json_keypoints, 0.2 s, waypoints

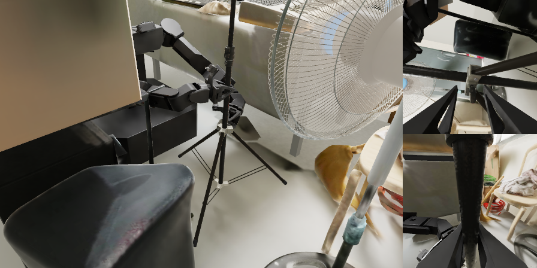R 676 -3 -131, 34 94 -8, 94 -34 -1, 20. L 651 18 -316, 44 -90 -2, -19 -7 -98, 48. Camera 1402 -814 394, -61 55 -56, 67 74 0
{"right": {"points": [635.5, -116.0, -121.5, 656.8, 3.4, -131.2, 694.7, -10.2, -131.5]}, "left": {"points": [598.5, 126.1, -313.6, 644.7, 16.0, -349.7, 657.8, 20.7, -283.1]}}

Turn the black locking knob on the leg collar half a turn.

{"right": {"points": [637.2, -116.9, -121.4, 668.3, -1.0, -131.0, 687.1, -7.7, -131.2]}, "left": {"points": [599.6, 130.2, -312.9, 646.1, 20.2, -349.7, 659.4, 25.1, -281.5]}}
